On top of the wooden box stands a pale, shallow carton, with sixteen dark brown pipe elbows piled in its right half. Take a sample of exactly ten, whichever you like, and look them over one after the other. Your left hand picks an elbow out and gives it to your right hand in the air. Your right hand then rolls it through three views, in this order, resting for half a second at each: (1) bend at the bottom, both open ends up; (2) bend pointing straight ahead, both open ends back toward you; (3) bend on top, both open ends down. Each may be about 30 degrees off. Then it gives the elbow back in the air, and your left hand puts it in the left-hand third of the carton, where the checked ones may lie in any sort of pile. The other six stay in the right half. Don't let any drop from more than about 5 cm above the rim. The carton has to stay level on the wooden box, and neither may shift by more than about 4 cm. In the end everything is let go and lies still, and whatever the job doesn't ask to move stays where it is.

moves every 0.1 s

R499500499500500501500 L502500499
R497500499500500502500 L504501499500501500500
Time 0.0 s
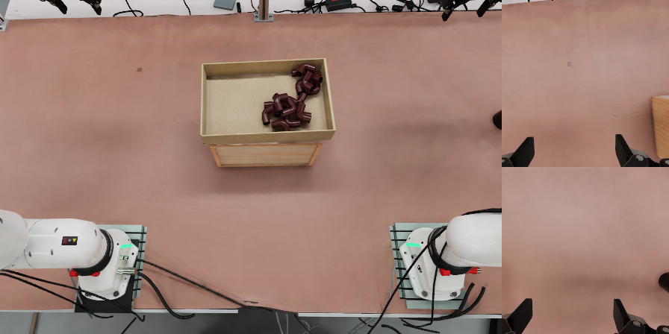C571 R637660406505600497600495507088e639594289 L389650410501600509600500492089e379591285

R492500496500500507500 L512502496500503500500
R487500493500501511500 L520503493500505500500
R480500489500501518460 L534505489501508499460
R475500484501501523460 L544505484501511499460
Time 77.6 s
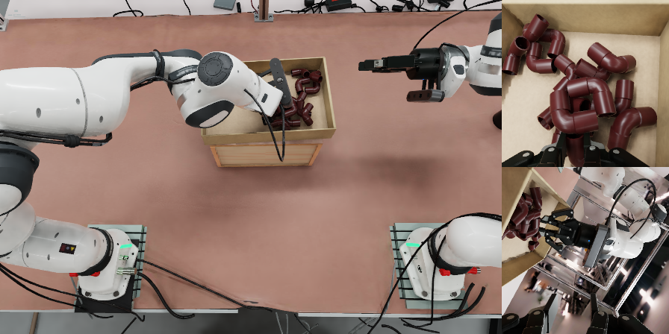C571 R567657370400500501499413450040e640590270 L513699365536590526525517405022e396596293

L500501500500500500478
L500501500500500500478
L500501500500500500478
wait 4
L499500500
L499499499
L495490497
L492481494
L485465490498497499490
L478451487497494499490
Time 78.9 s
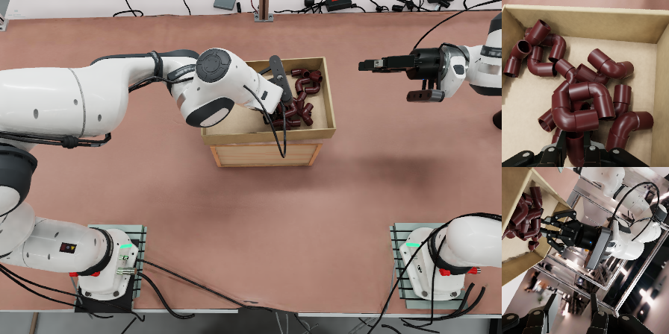C571 R567657370400500501499413450040e640590270 L514697365538589524527514405022e396596292

L472446489493482500490
L469447490489471500490
L473454494484458498490
L478461498480450496490
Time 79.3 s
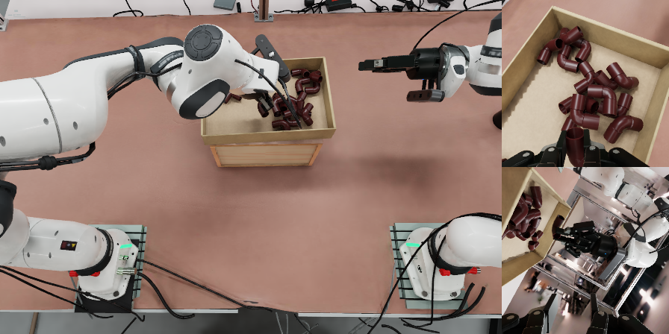C571 R567657370400500501499413450040e640590270 L508682364533591524556501417022e394592281

R498500500 L482466503478445494490
R497500500 L485468506477443494490
R481500500 L487467508478442494490
R466500501 L489467509479442494490
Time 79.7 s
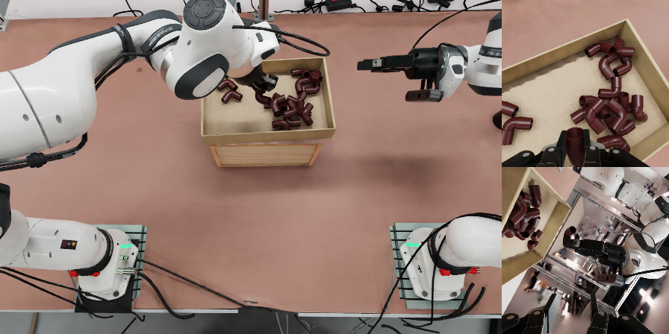C571 R565657371400500501499413450040e639590270 L503673367526594521592482465022e393592280

R440500500 L491468510480442495490
R422501499 L492471511481442496490
R412501499 L495474510482443496490
R409502500 L498477509483444496490
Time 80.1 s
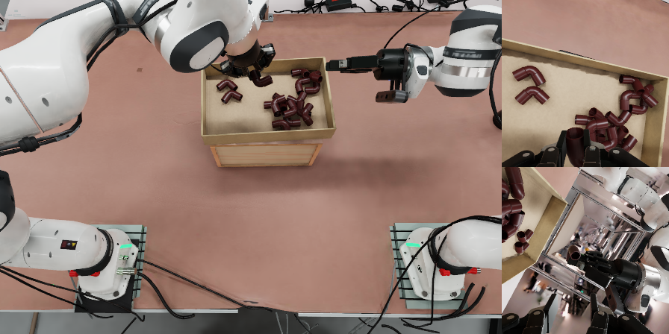C571 R542656370400501501499413450040e636590271 L499664371518597518593477530022e394593284

R422502503 L501482505486453497490
R435502506 L502486502489463498490
R461502509 L503490498492477499490
R480502510 L503493495495488500490
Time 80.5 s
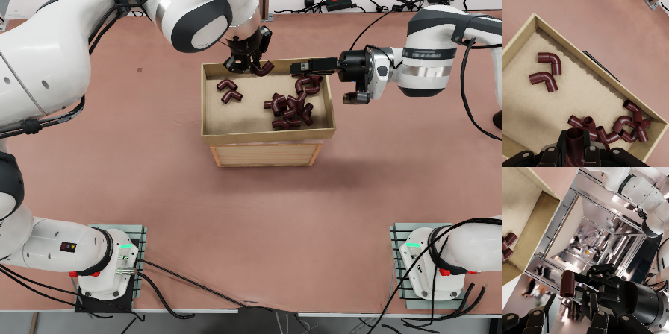C571 R521656369400501499499413451040e632591276 L499661374514598514573480565022e395595290

R495502510 L502494494497495500490
R501501508 L501495493
R502500506 L501495493
R503500505 L501495492
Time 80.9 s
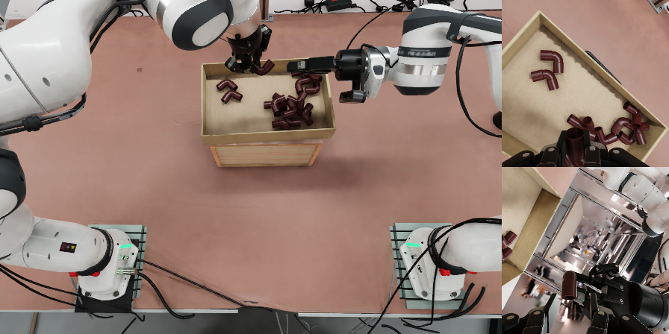C571 R520657370400501500500413451040e631591278 L499661374514598514571480568022e395595291

R503500505 L501495493
R503500504 L501496495
R502500503 L500498497
R502500502 L499499498
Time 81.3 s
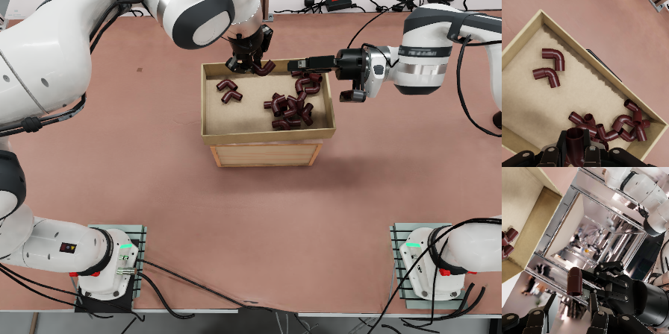C571 R521657371400501500499413450040e631591278 L500660373514598513571481568022e395595290

hold
hold
hold
hold
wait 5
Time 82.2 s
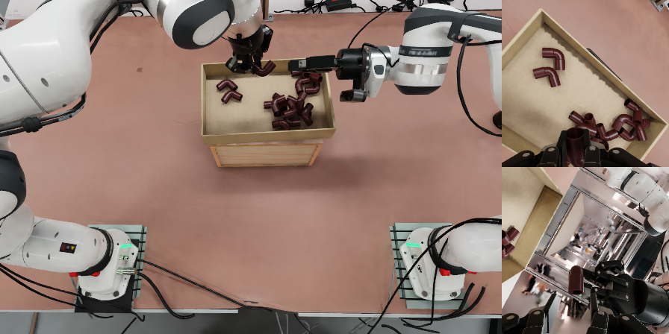C571 R521657371400501501499413450040e631592279 L500660373514598513571481568022e395595290

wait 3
R497500499
R494500499500499500500
R489501498501498501500
R483501498501497501500
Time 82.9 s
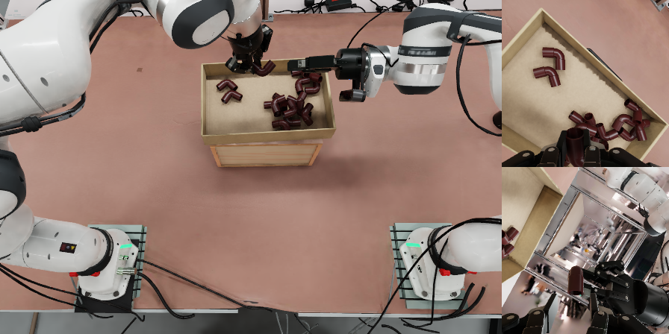C571 R520657371400500500500414450040e631592279 L500660373514598512571481568022e395595290

R482502498501497501500
R482502498500497501500
R487501498
R491500498
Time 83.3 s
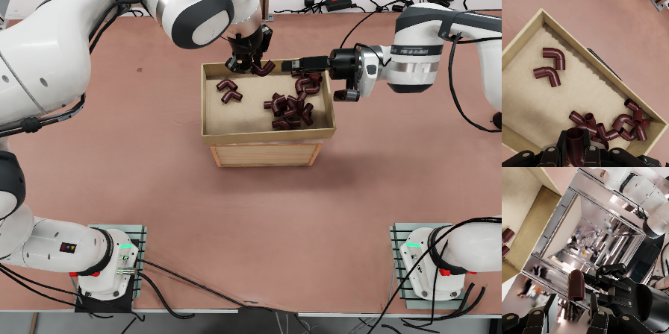C571 R517657371400500498501414449040e630592282 L500660373514598513571481568022e395595290

R494500498
R495499497
R495499497
R496499497
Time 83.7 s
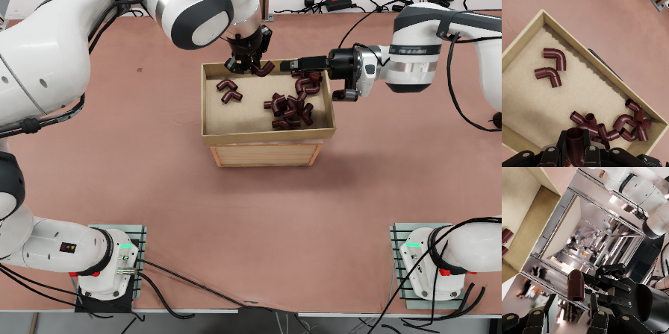C571 R516657371400499497502414449040e630593283 L499660372514598513571481568022e395595290

R495500498
R494500500
R487501501
R481501501
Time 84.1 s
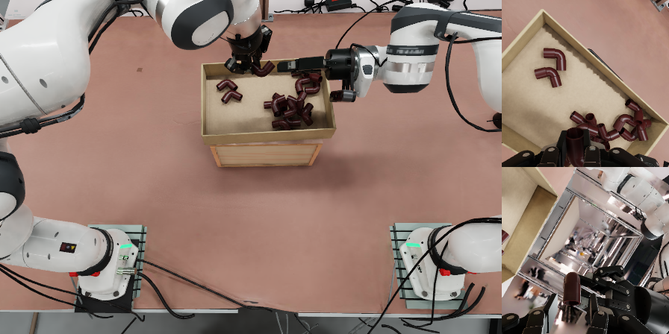C571 R514656370400499497503414449040e630593283 L499660372514598513571481568022e395595290

R481502502
R484503502
R490503503
R496503504
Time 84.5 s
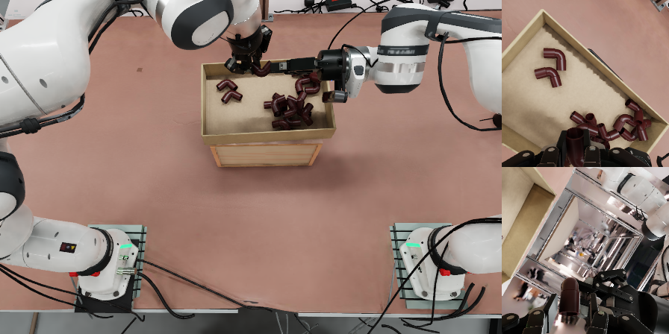C571 R509657369400499496503414450040e628593285 L499660372514598513571481568022e395595290

R499502504
R500502504
R500502503501502499460
R500501502500501500460
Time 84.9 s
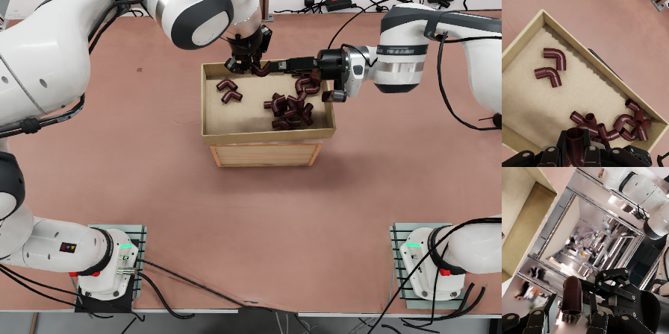C571 R509657370400499497502414449031e628593285 L499660372514598513571481568022e395595290

R500501501500501500460
R500500500500500500477
R500500500500500500477
R500500500500500500477
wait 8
L501500500500500500519
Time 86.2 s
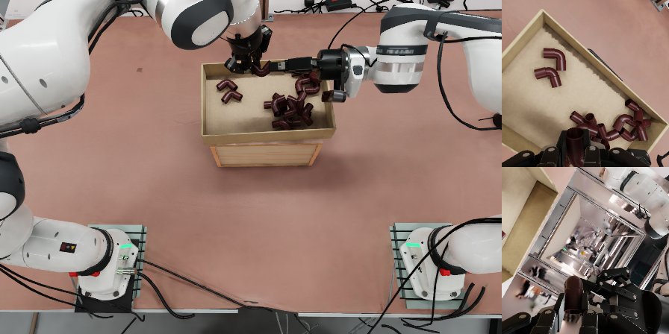C571 R509657371400499498502414449022e628593285 L499660372514598513571481568022e395595290

L501500500500500500519
L501500500500500500519
L501501500500500500513
hold
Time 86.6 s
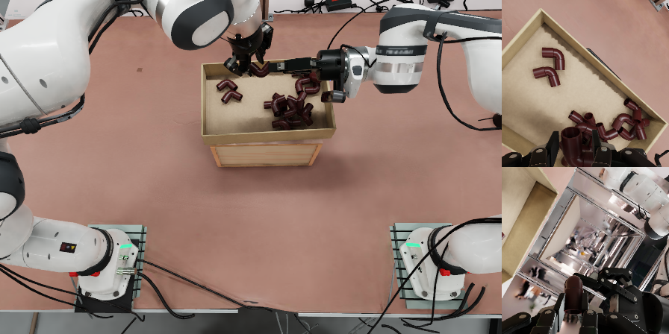C571 R509657370400499497502414449022e628593285 L500660372514598513571481567041e395595290

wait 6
L499499500
L499498500
L498485499
L496473497
R500500499509500500490 L494461495
R500500499517500501490 L492454493
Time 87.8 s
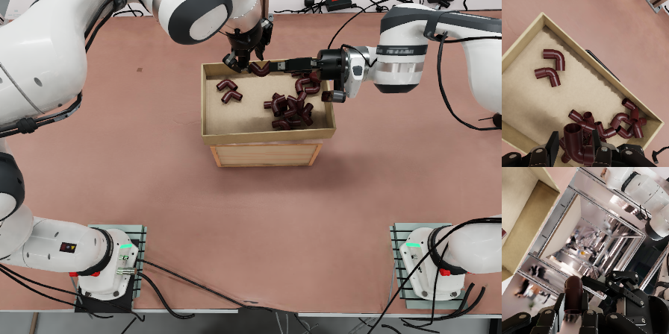C571 R509657371400499498502415448022e628593285 L499656373514598513571481568041e395595290

R500500499532501501490 L494461492501509502500
R500500499543501501490 L495472493503517503500
R500500499550502501490 L497484493507531506500
R500501499553502501490 L498491493509542509500
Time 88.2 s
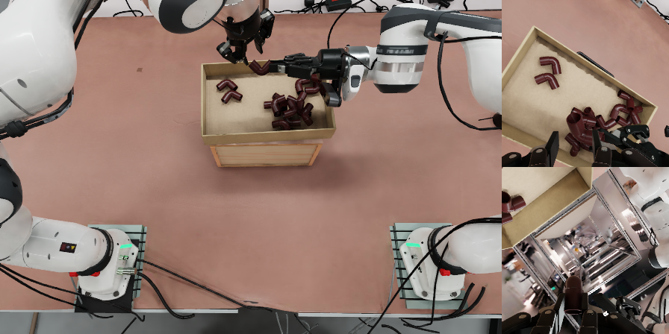C571 R509657371400499499502448415022e628593285 L499647371514598514584480551041e395594288

R500501498554502501490 L497494493512550511500
R500502497555502500490 L495494495514554513500
R500502497547502500490 L493495496516555514500
R500503496538501500490 L492495498517556515500
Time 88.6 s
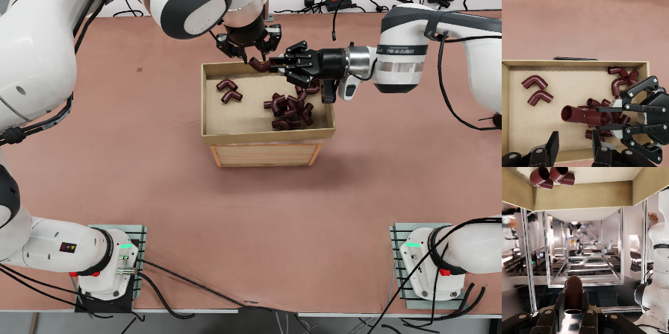C571 R509657372400499500500500400022e628593285 L500646369514598517599486496041e395594286

R500503495523501500490 L492495499518555517500
R500503495512500499490 L491495500518555518500
R500502495505500499490 L491495500516548516500
R500502495 L491495501514541514500
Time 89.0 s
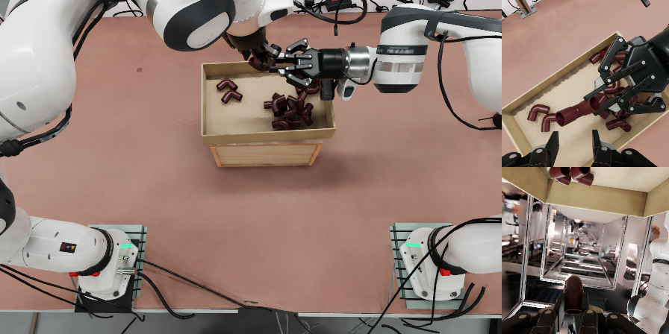C571 R509657372400499500499514401022e628593285 L501646367513597522585501447041e395593283

R500502495 L491496503511526510500
R500502495 L491496504509515507500
R500502495 L491496505507507505500
R500502495 L491496505506503504500
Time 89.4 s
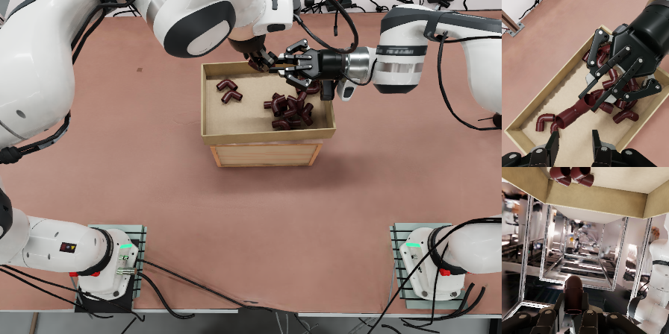C571 R509657371400499500500515401022e628593285 L500646367512596525571509430041e394593281

R500501496 L492496505505501503500
R501500497 L492496505505501503500
R501499498 L494496503504500502500
R502498499 L495497501
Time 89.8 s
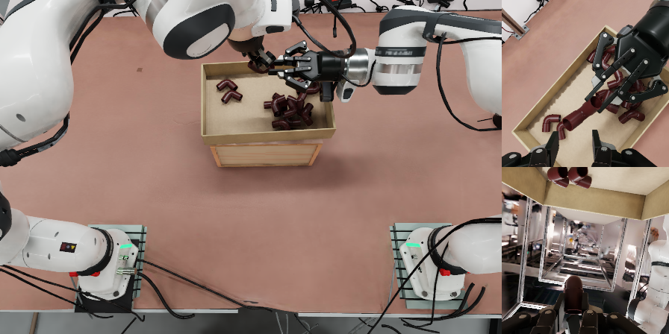C571 R508658371400500500500515401022e628593285 L499645368511596528570513429041e394592280

R502498499511501500490 L497498500
R502498499523501500490
R501498499542501501490
R501498500557501501490
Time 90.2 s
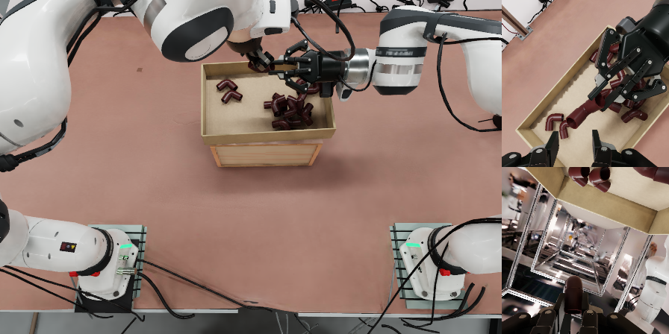C571 R509658370400500500500543410022e628593285 L498644368510595530570515430041e394592278

R501498500566501501490 L501501501
R501498500570500501490
R501497501572500501490
R501497501572500501490 L502500500
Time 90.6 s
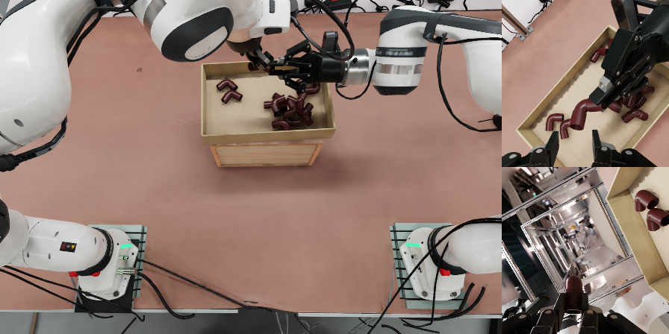C571 R509658370400500501499593462022e628593285 L498645368510595530570515430041e394592278

R501497501561500501490 L502500500
R501497501550500501490 L502500500
R501497501531500500490 L502500500
R501496501517500500490 L502500500
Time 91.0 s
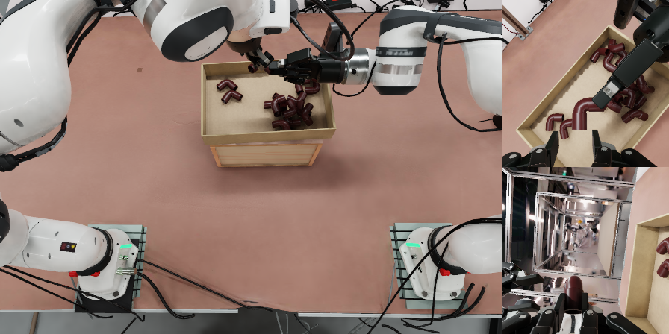C571 R509658370400499501500600509022e628593285 L498645368510595530570515430041e394592278

R501496501507499500490 L502500500
R501497501503499500490 L502500500
R501498501 L502500500
R501498501 L502500500
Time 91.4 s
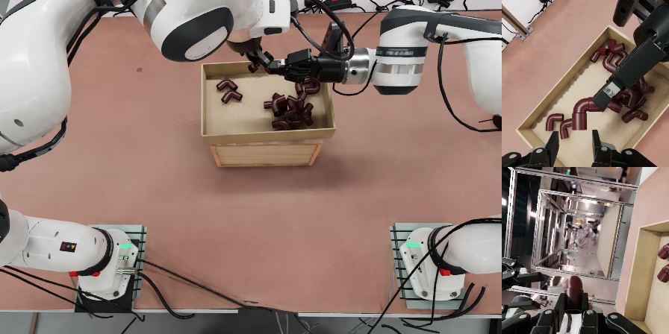C571 R509658370400499501500599515022e628593284 L498645368510595530570515430041e394592278

R501498501 L502500500
L502500500
L502500500
L502500500
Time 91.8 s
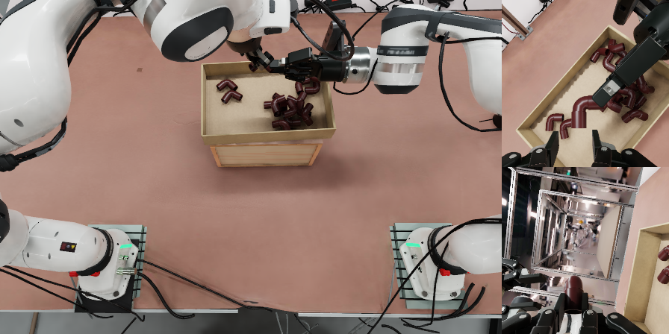C571 R509657371400499502500599515022e628593284 L498645368510595530570515430041e394592278

L502500500
L502500500
R499500500511500500490 L502500500
R499501500522500500490 L502500500
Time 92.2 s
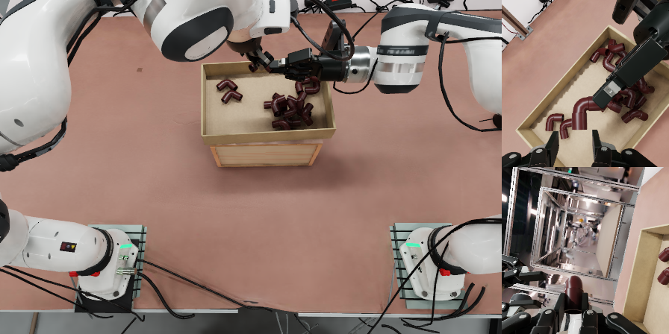C571 R509657371400500501500598521022e628593284 L498645368510595529570515430041e394592279

R499501500542500501490
R500501500557501501490
R500501501567501501490
R500501501571501501490
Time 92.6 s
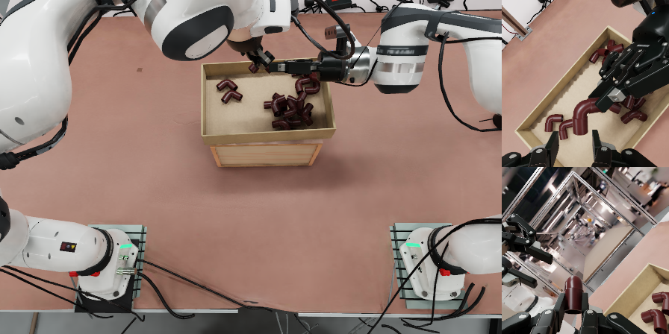C571 R509657370400499501500577564022e628593284 L498645368510595529570514430041e394592279

R500501501572501500490
R500500500573501500490
R500500500562501500490
R500500500551501500490
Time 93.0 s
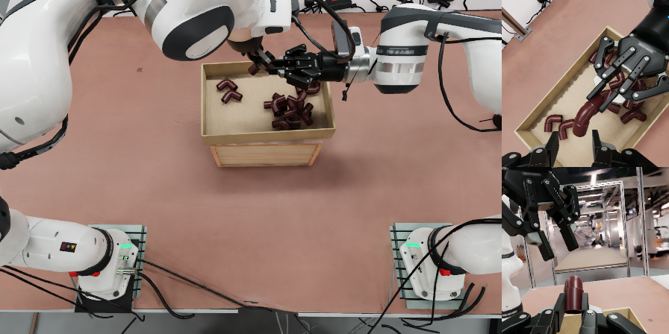C571 R509657370400499500500506600022e628593284 L499645368510595529570514430041e394592279

R501500500532501500490
R501500501517501500490
R501500501507501499490
R501500500503501499490
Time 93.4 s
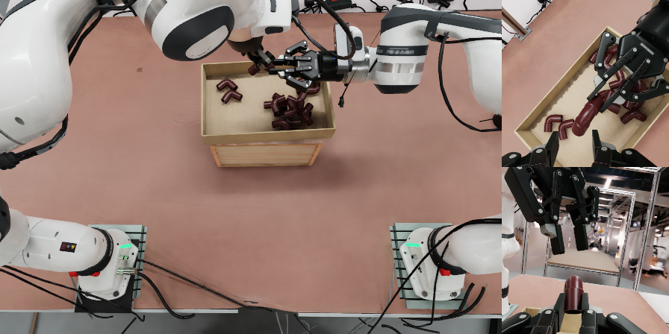C571 R509657371400498500500486599022e628593284 L499645368510595529570514430041e394592279

hold
hold
hold
R501502500
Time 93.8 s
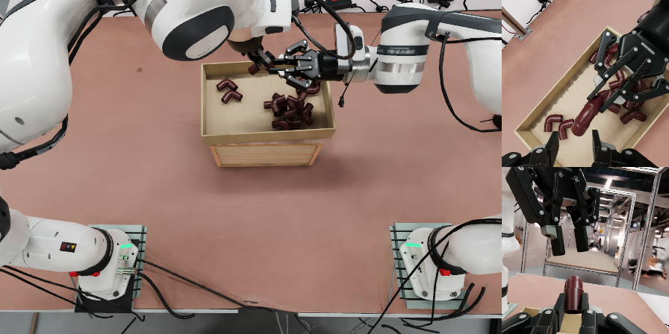C571 R509657371400499500500485599022e628593284 L499645368510595529570514430041e394592279

R501502500
R501502500
hold
hold
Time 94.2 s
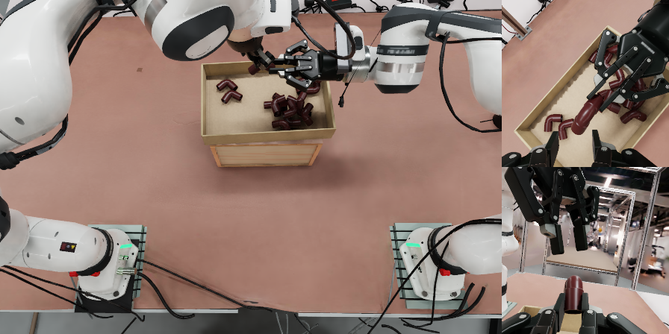C571 R509657371400499501501485599022e628593284 L498645368510595529570514430041e394592279

hold
R500501499488500500490
R500500499476500500490
R500499499453500500490 L500502501498501500500
R500498500440500500490 L500503502496501500500
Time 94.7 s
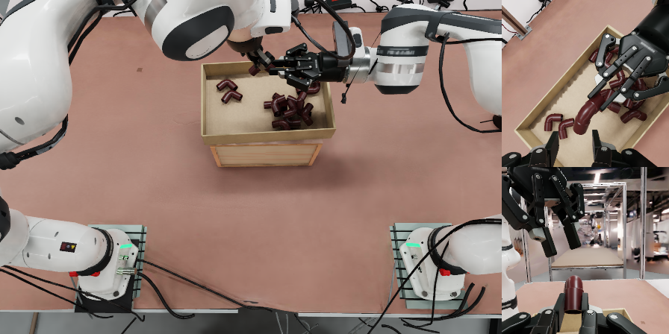C571 R509658371400500501501513599022e628593284 L498645368510595529570514430041e394592279

R500498500449500501490 L500503502496501500500
R500498500443499501490 L502508505493502500500
R500498501438499501490 L503512507491502499500
R499498501448499501490 L504511506492503499500
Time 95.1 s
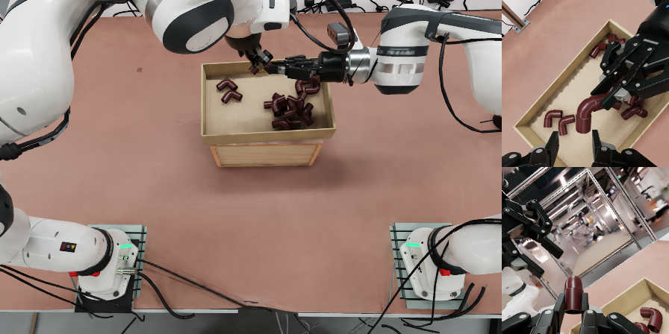C571 R509658370400500501501565576022e628593284 L497647369508597524571512430041e395593283

R499498501442499501490 L506513507490503498500
R499498501438499501490 L506513506488504498500
R499498501448499501490 L506509503490504498500
R499498501455499501490 L507507502491505498500
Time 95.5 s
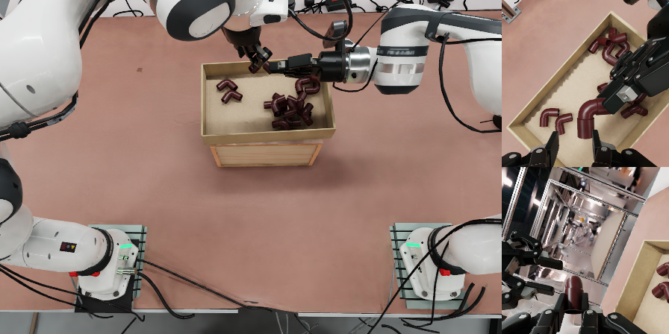C571 R509657370400501501501595531022e628593284 L497651372508598517571506430041e395595289

R499499501459499502490 L507505500492505498500
R499499502470499502490 L506502498494505498500
R499499502482500502490 L506500497495504498500
R499499502491500502490 L505498497496504498500
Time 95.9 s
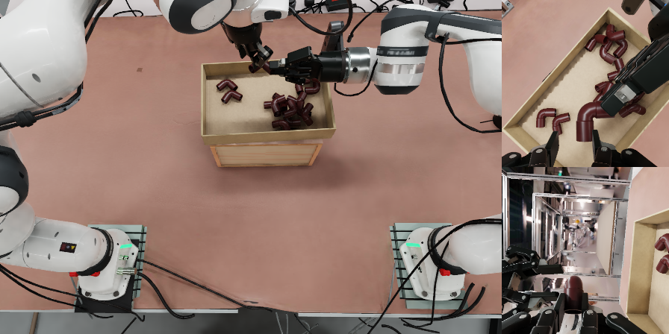C571 R509658370400501501501600505022e628593284 L498652372508599513570504429041e396596293

R499498502494500502490 L504498497497503498500
R499498502496500502490 L504498497498503498500
R499497502496500502490 L504499497498503498500
R499497502497500502490 L504502497498503498500
